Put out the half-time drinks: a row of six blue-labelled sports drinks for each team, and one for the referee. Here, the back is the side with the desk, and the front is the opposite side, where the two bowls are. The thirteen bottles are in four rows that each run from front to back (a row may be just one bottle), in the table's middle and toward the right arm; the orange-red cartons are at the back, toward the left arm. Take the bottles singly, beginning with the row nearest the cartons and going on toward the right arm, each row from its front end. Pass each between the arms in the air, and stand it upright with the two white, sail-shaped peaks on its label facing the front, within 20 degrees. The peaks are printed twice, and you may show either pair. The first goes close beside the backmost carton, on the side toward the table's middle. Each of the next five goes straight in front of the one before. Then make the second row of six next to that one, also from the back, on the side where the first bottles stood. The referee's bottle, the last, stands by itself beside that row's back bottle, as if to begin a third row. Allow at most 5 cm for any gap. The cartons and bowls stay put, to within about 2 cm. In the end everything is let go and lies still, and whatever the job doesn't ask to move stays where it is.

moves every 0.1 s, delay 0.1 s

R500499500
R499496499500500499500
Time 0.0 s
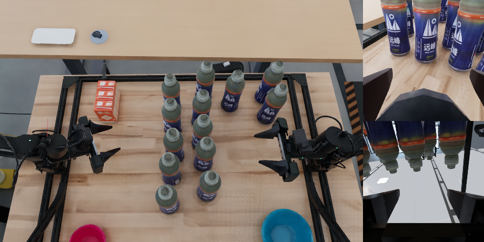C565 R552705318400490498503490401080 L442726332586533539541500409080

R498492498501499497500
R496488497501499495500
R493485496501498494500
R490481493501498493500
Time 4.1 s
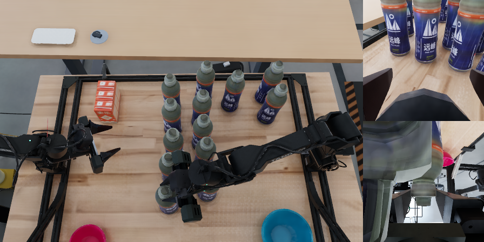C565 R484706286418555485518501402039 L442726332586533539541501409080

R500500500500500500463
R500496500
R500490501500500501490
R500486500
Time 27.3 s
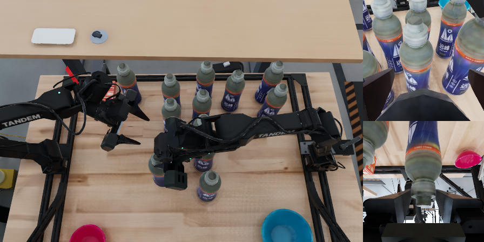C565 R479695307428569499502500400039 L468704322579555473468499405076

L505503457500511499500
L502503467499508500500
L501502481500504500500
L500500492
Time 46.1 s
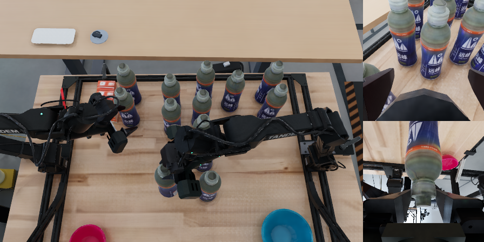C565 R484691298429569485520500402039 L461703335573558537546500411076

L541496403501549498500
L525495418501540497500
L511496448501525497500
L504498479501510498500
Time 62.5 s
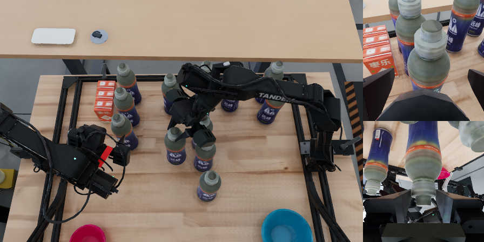C565 R490695325438569463552500414039 L445708331527555579594500467076

hold
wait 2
L505499498500501500500
L517499492499504500500
L532498486499506500500
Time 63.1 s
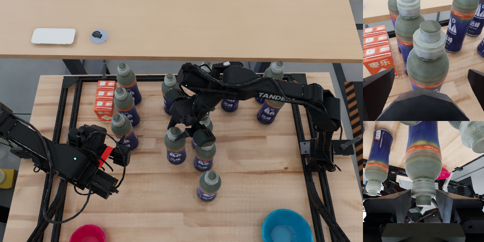C565 R490695326438569463551500414039 L447708330529556578594501465076

L547496481499509500500
L557494479499511500500
L562493479500512500500
L561493480501511500500
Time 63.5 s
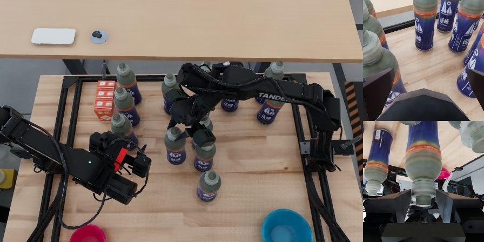C565 R490695326438569463552500414039 L465707322538557573589500453076

L554493484502510499500
L543494488502508499500
L527496493502505499500
L511498497
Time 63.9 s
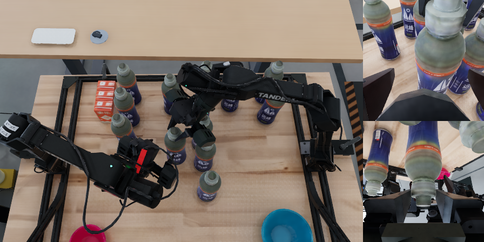C565 R490695326438569463552500414039 L486705316548555568581501442076

L502501500
hold
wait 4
L503503502
L505506505499500500500
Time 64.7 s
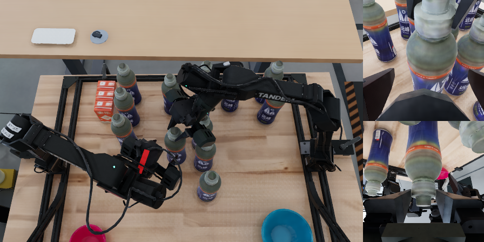C565 R490695326438569463552500414039 L487705316549555568581500442076

L507507507
L506507508
L506507508
L506506507
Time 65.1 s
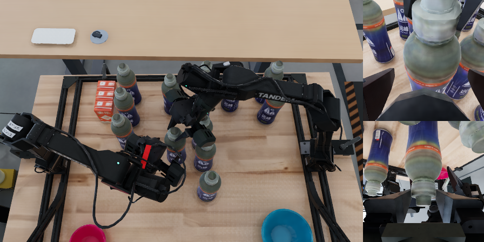C565 R490695326438569463552500414039 L489708319549555568581500442076

L506506508
L506506507
L506507508
L506507508
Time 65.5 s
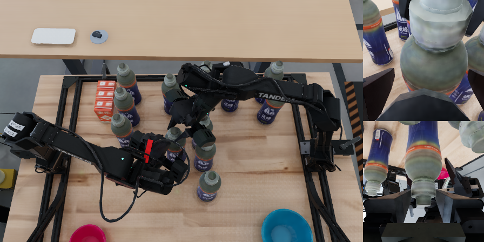C565 R490695326438569463552500414039 L491710322549555568581500442076

L506506507
L506507507
L505505506
L504503505
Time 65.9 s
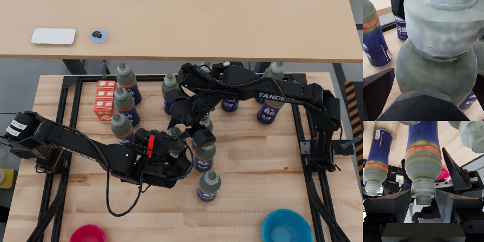C565 R490695325438569463552500414039 L494713325549555567581500442076

L502502502500500499460
L500501500500500500460
L500501500500500500460
L500500500500500500460
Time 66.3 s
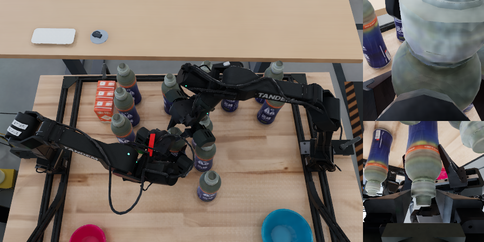C565 R490695326438569463552500414039 L494713326549555567581499442064

L500501500500500500460
L500501500500500500460
R500501500500500499514 L500499500
R500503500500500499511 L500498500
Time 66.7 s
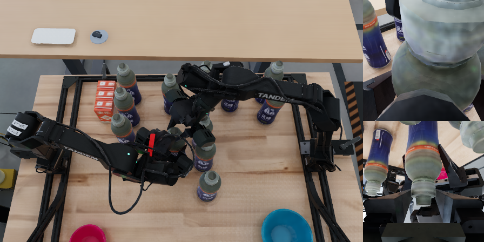C565 R490695326438569463552500414039 L494713326549555567581499442064

R502499501500500500509 L500498500
R504498503 L501496500
R505498503 L501496500
R504498504 L501496500
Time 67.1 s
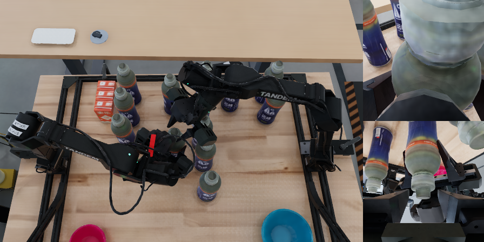C565 R491693326438568462552500414048 L494714326548556567581501441064

R504498504 L501496500
R503498503 L500498501
R503499503 L500497500
R503500502
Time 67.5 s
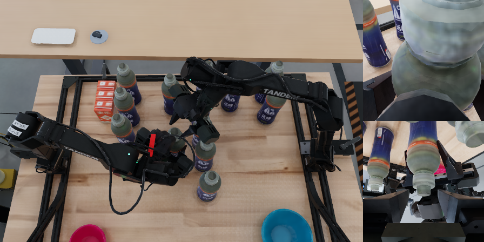C565 R493690327437568462552500414048 L494714326549556567581500441064

R503501502
R503500503
R502500502
R502500501
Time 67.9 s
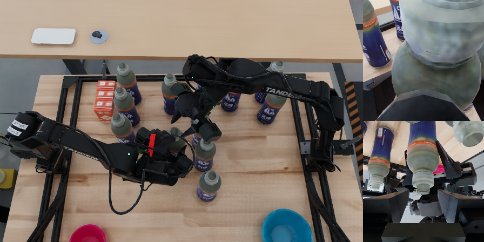C565 R494689328437568462552500414048 L494714326549556567581500441064

R502501502
R502501502500500498532
R502500502500500498532
R502500502500500499520
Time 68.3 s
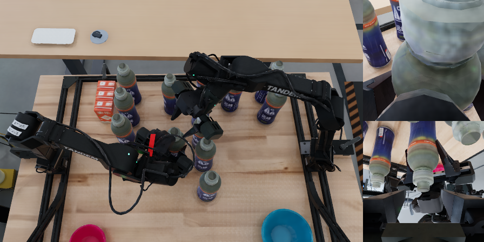C565 R495687328438569462552500415075 L494714326549556567581500441064

R502502502
R502501501
R502501502
R501501502
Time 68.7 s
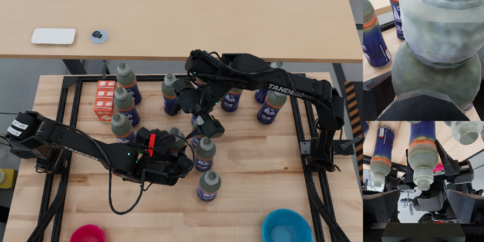C565 R495687328438569462552500414078 L494713326549556567581500441064

R501503501
R500503501
R500504500
R499504501
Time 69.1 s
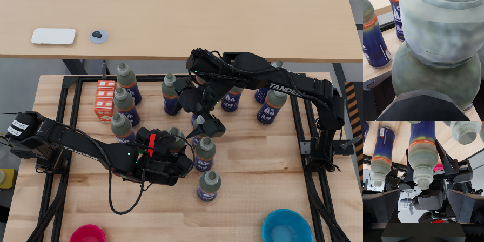C565 R496686329438569462552500414078 L494714326549556567581500441064

R500504501
R500503501
R500502500
hold
hold
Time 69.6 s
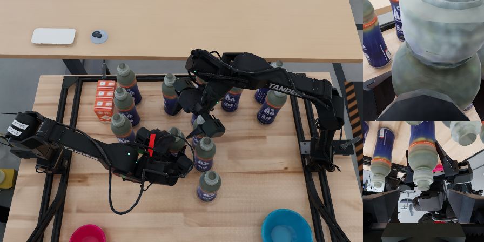C565 R496687329438569462552499414078 L494714326549556567581500441064

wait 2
L495501497
L482504491499500500490
L463508482498500501490
L447511479
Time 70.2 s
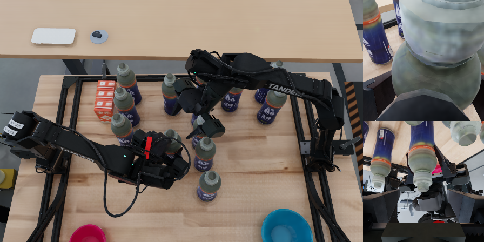C565 R496687329438569462552499414078 L487715322549557567581500441064

L438512482498499501490
L434512488
L436512494500500500490
L445510500502501499490
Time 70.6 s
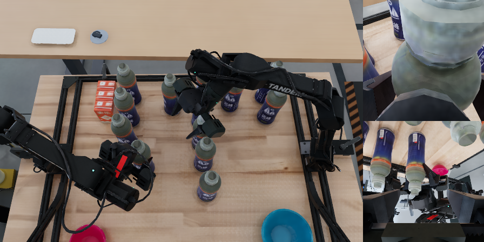C565 R496687329438569462552499414078 L461718317548558566582499443064

L459507504
L475504504501500499490
L490502502
L498501501
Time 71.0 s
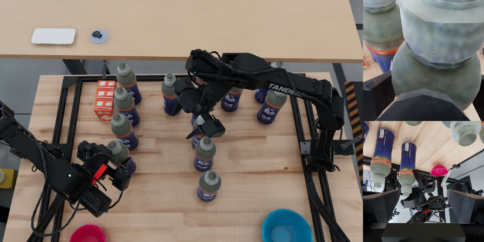C565 R496687329438569462552499414078 L450720318549556567582499442064

hold
hold
hold
hold
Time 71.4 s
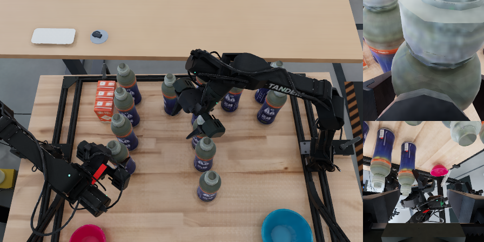C565 R496687329438569462552499414078 L450720318549556567582498442064

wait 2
R499501503500502500500
R496505509501507498500
R492510520502514496500
R489513528502522496500
R488515537502528496500
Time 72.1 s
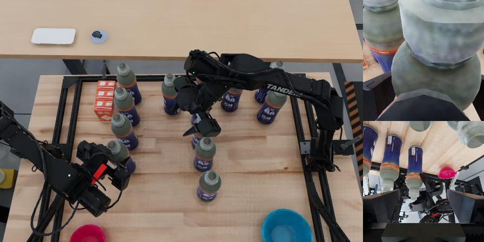C565 R494690333436572472540500409078 L450720318549556567582499442064

R488516543502533497500
R490513547503535499500
R492512549502538501500
R495509549502539503500
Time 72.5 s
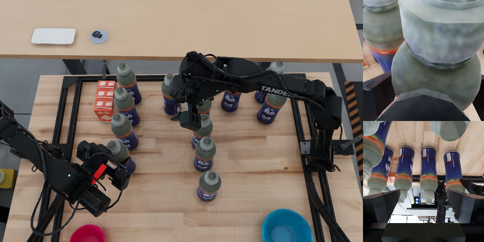C565 R490696350433574505496503400078 L450720318549556567582499442064

R498506547502538506500
R501503543501535508500
R504502538502531509500
R505499531502526509500
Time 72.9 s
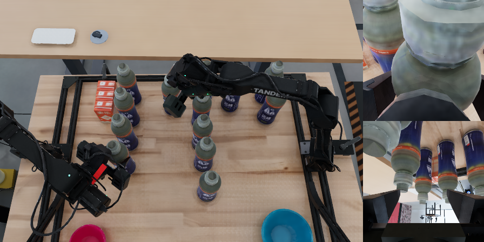C565 R489698367439569540448504415078 L450720318549556567582499442064

R504498522502519507500
R503498513501511505500
R502500505500505502500
R501501502
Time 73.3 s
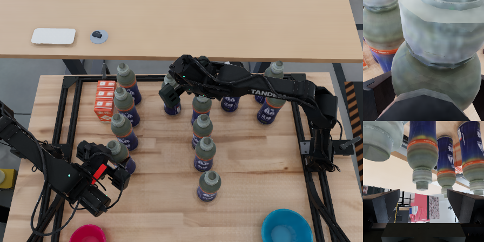C565 R490698375445563555430501429078 L450720318549556567582499442064

hold
hold
hold
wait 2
R498503502500500500484 L500504500
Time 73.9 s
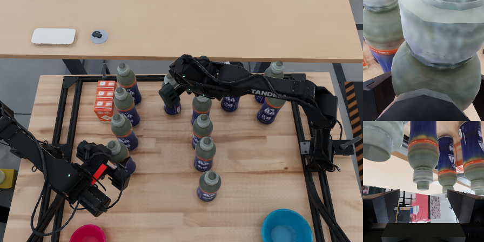C565 R491698375445563556429501430078 L450720318549556567582499442064

R497505504500500500484 L501508500
R496508505500500500489 L501510500
R495508504 L501509500
R495508504 L500507500
